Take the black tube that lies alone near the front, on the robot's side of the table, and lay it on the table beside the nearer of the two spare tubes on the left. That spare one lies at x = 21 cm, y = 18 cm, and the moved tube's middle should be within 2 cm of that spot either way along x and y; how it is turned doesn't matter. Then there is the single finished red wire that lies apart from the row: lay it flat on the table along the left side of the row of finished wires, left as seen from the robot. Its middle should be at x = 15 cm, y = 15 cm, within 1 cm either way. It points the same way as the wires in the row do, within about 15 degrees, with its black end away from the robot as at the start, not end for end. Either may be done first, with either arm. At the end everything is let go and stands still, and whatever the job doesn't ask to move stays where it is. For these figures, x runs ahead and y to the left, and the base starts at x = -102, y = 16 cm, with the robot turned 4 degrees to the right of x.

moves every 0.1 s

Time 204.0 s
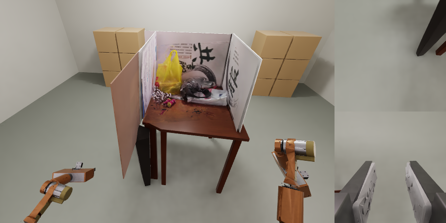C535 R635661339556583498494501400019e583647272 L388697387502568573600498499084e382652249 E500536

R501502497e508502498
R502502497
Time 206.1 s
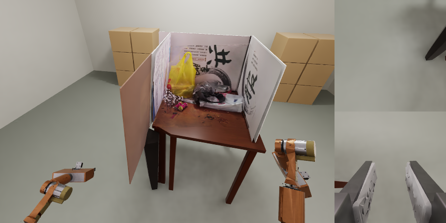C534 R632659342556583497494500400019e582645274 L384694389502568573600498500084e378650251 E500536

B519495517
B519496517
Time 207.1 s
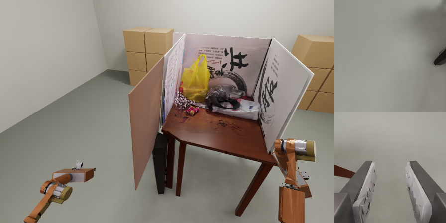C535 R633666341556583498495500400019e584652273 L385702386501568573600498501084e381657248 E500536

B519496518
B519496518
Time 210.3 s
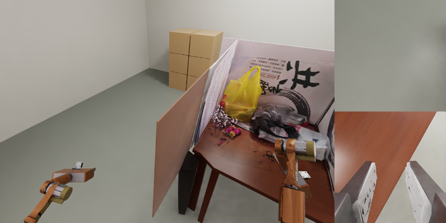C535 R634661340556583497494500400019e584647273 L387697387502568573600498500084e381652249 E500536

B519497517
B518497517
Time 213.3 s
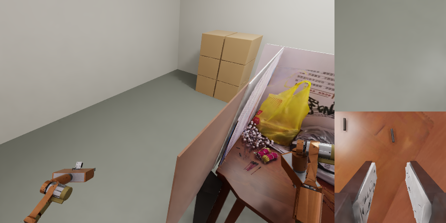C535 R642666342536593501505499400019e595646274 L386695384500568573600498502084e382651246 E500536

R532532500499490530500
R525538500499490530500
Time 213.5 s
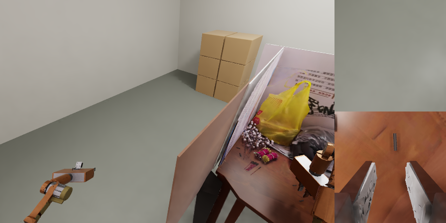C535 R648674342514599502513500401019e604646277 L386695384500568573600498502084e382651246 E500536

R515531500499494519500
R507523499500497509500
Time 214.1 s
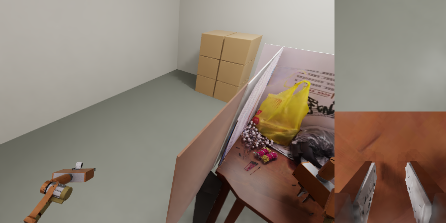C535 R651683341500600501518501402019e609645277 L386695384500568573600498502084e382651246 E500536

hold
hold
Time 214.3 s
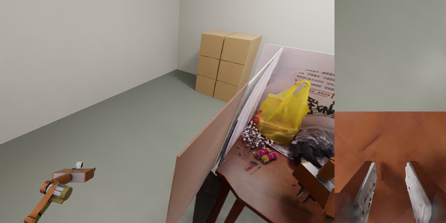C535 R651683341500600501518501402019e609645277 L386695384500568573600498502084e382651246 E500536

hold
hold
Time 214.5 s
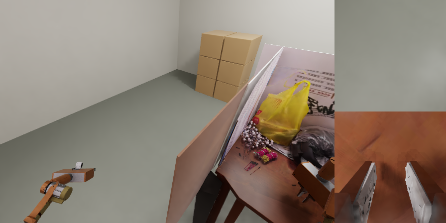C535 R651683341500600501518501402019e609645277 L386695384500568573600498502084e382651246 E500536

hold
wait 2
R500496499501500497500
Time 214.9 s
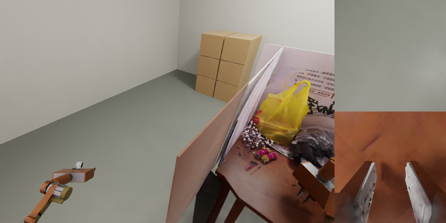C535 R651682342501600501518501402019e609645277 L386695384500568573600498502084e382651246 E500536

R500490499501500494500
R501486500502500487500
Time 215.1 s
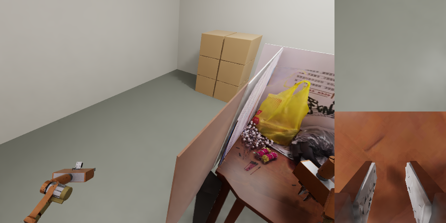C535 R651679342508600503518501402019e607646276 L386695384500568573600498502084e382651246 E500536

R502483501503500481500
R500482500503500480500
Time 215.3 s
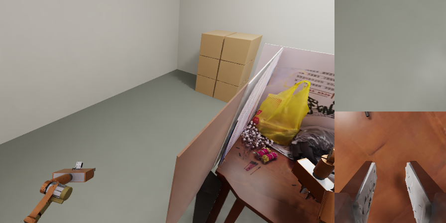C535 R652675342523597505518501402019e605647272 L386695384500568573600498502084e382651246 E500536

R501482499503500479500
R500486499502500485500
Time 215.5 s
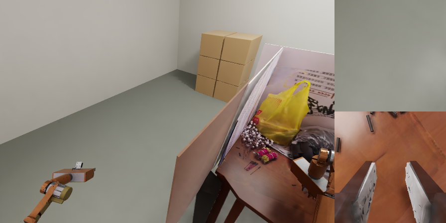C535 R651671342536593507518501402019e602648269 L386695384500568573600498502084e382651246 E500536

R500490499501500491500
R501495500501500496500e505501495
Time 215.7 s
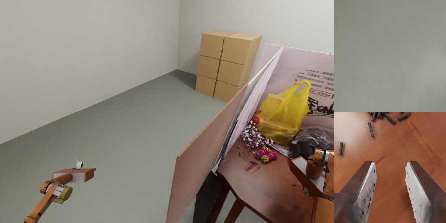C535 R652669342541591508518501402019e602648267 L386695384500568573600498502084e382651246 E500536

Re506501497
hold
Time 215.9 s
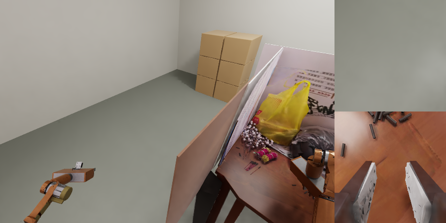C535 R652669342542590509518501402019e603648267 L386695384500568573600498502084e382651246 E500536

hold
hold
R500502492499499502500
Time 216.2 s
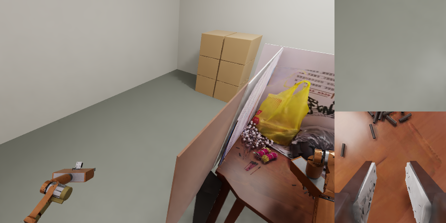C535 R652669341541591508518501402019e603649266 L386695384500568573600498502084e382651246 E500536

R501503484499499505500
R503508470497497514500
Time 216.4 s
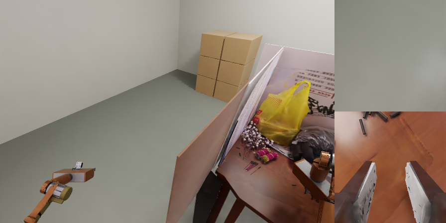C535 R652671337534594508520501402019e605649264 L386695384500568573600498502084e382651246 E500536

R504512458495495521500
R505518457495495522500
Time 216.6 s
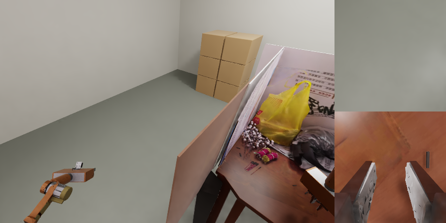C535 R653674327518598505524500403019e609649261 L386695384500568573600498502084e382651246 E500536

R504524460495495522500e524500480
R503521475497497514500e516500484
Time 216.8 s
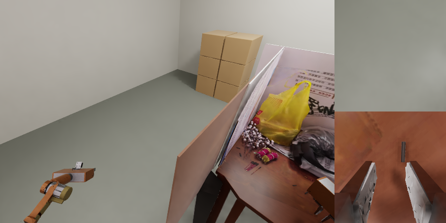C535 R654679320504600502527500404019e613649257 L386695384500568573600498501084e382651246 E500536

R503517489498499505500
R500510497
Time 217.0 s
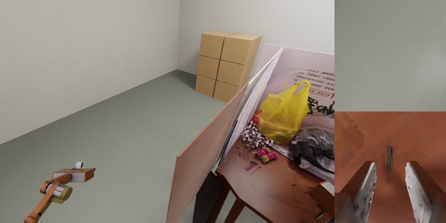C535 R654682318501600500528500404019e613649256 L386695384500568573600498502084e382651246 E500536

R499502499
hold
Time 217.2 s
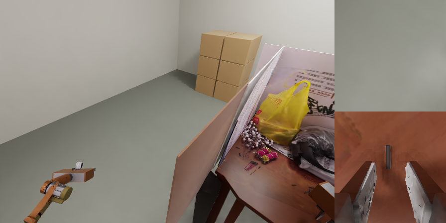C535 R654682318501600500528500404019e613649256 L386695384500568573600498502084e382651246 E500536

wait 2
R500502501
R500504501
R500504501501500501500
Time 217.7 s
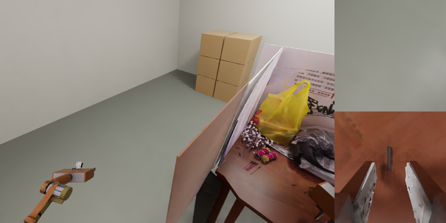C535 R654683318501600501528500404019e613649255 L386695384500568573600498502084e382651246 E500536

R499504501
R499502500
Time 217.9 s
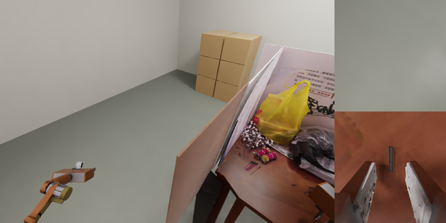C535 R654684319500600501528501404019e613649255 L386695384500568573600498502084e382651246 E500536

R500502500
R500504500
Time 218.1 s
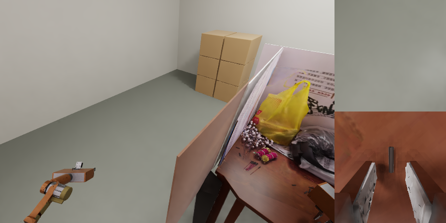C535 R654684319500600501528501404019e612649255 L386695384500568573600498502084e382651246 E500536

R499505501
R500504501500499500500
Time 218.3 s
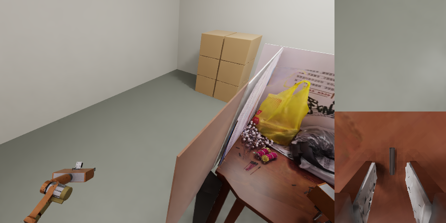C535 R654685319500600501528501404019e612650255 L386695384500568573600498502084e382651246 E500536

R500503500e504500496
R500503500
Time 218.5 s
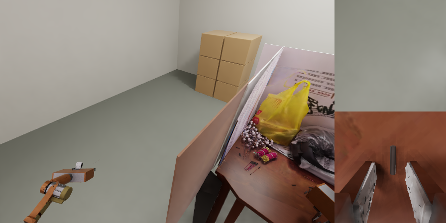C535 R654686319500600501529501404019e613650254 L386695384500568573600498502084e382651246 E500536

R500504500
R500504500
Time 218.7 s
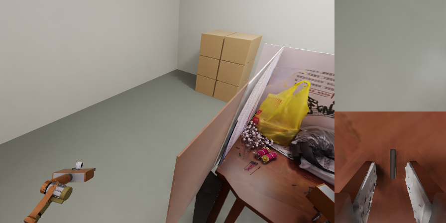C535 R654687319500600501529501404019e613650254 L386695384500568573600498502084e382651246 E500536

R500503500
R500503500
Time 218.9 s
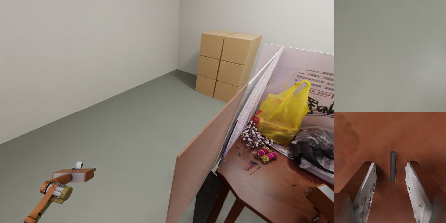C535 R654687319500600501529501404019e613650253 L386695384500568573600498502084e382651246 E500536

R500500500
R500500500
R500500500
R500499500
R500498499
hold
R500500500500500500495
R500500500500500500495
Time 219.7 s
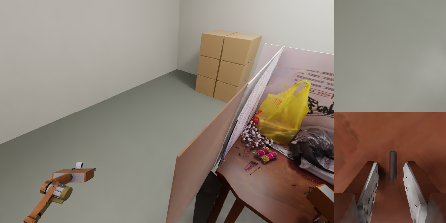C535 R654687319500600501529501404016e613650253 L386695384500568573600498502084e382651246 E500536

R500500500500500500494
R499500500500500500495
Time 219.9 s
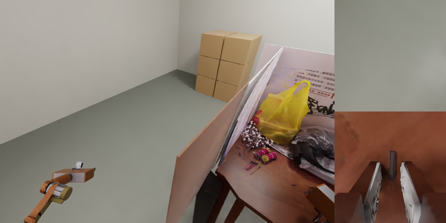C535 R654687319500600501529501404012e613650253 L386695384500568573600498502084e382651246 E500536

R500500500500500500495
R500500500500500500495
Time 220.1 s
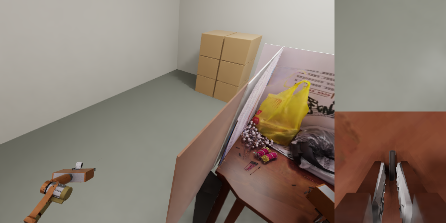C535 R654687319500600501529501404006e613650253 L386695384500568573600498502084e382651246 E500536

R500500500500500500495
hold
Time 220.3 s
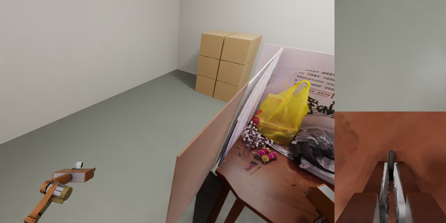C535 R654687319500600501529501404003e613650253 L386695384500568573600498502084e382651246 E500536

hold
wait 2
R498492504500500500507
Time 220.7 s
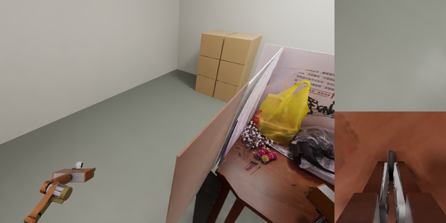C535 R654686319500600501529501404003e613650254 L386695384500568573600498502084e382651246 E500536

R496484508
R486479526500505501500
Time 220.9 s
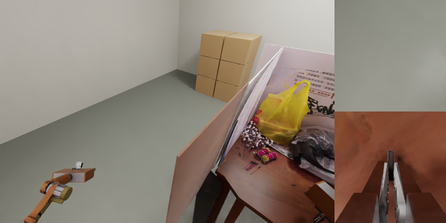C535 R652683321500600501527501404003e613649258 L386695384500568573600498502084e382651246 E500536

R476476543500510502500
R470480553501513502500
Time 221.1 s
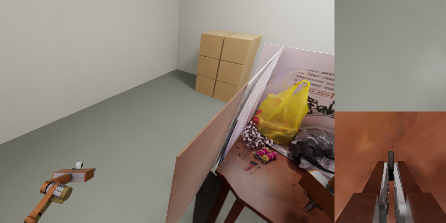C535 R646678332498600501518501402003e610648268 L386695384500568573600498502084e382651246 E500536

R468486556501516503500
R466490558501517504500
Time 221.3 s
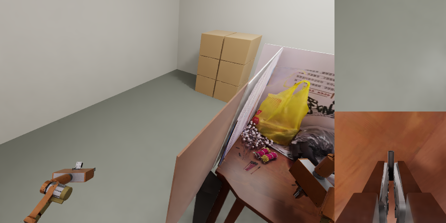C535 R639675343496600502504502400003e605645280 L386695384500568573600498502084e382651246 E500536

R466492558501518504500
R466494558501519504500
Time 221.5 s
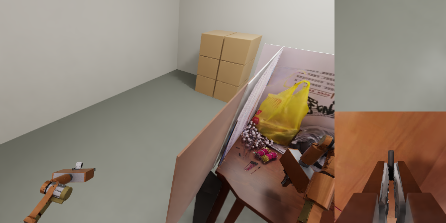C535 R632674356493600503489502401003e598640290 L386695384500568573600498502084e382651246 E500536

R466496558501520504500
R465498557500518504500
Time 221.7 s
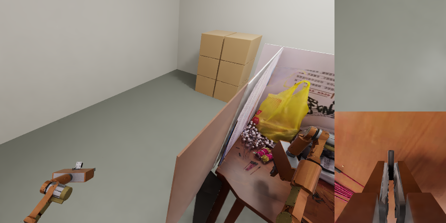C535 R625674368491599504474502404003e592635298 L386695384500568573600498502084e382651246 E500536

R465499557500517503500
R466500557501515503500
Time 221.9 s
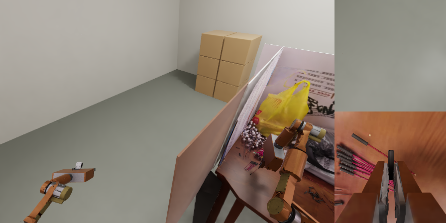C535 R617674380489599506461501408003e588630306 L386695384500568573600498502084e382651246 E500536

R465501557501512503500e492475531
R466503554500506501500e499476529
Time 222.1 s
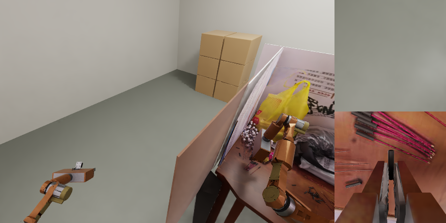C535 R609675392488599507454500411003e586624312 L386695384500568573600498502084e382651246 E500536

R469505551
R477505536
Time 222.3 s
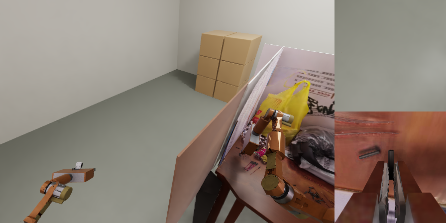C535 R603676402488599507454500411003e586619318 L386695384500568573600498502084e382651246 E500536

R485505521
R494503509
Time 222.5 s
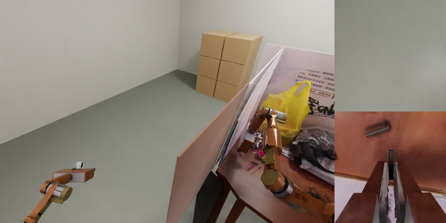C535 R600677405488599507454500411003e586617320 L386695384500568573600498502084e382651246 E500536

R499500502
hold
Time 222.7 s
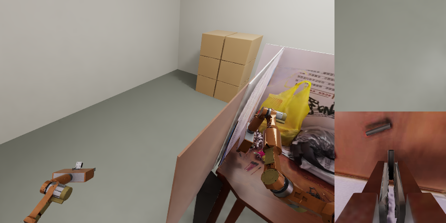C535 R600677405488599507454500411003e586617320 L386695384500568573600498502084e382651246 E500536

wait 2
R501505501500501501500
R502510501
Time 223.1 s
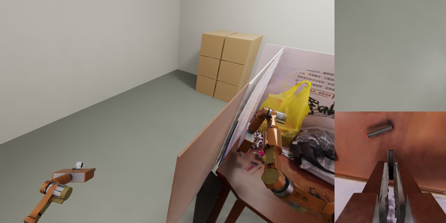C535 R601678406487599507453500412003e587617320 L386695384500568573600498502084e382651246 E500536

R502513500
R502515500
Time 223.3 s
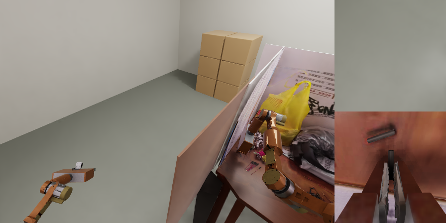C535 R601681406487599507453500412003e587617320 L386695384500568573600498502084e382651246 E500536

R501512500
R500509500e507506496
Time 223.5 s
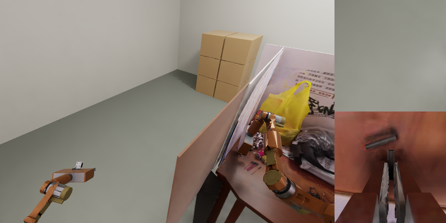C535 R601683406487599507453500412003e588618320 L386695384500568573600498502084e382651246 E500536

R500506500e506506496
R501504499
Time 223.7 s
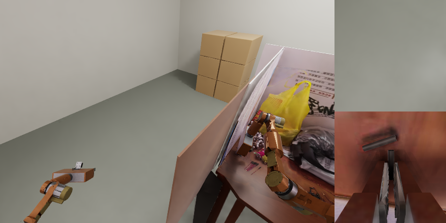C535 R601685406487599507453500412003e590619319 L386695384500568573600498502084e382651246 E500536

hold
hold
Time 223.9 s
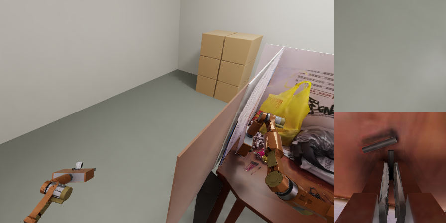C535 R601685406487599507453500412003e590619319 L386695384500568573600498502084e382651246 E500536

hold
hold
R500500500501500500514
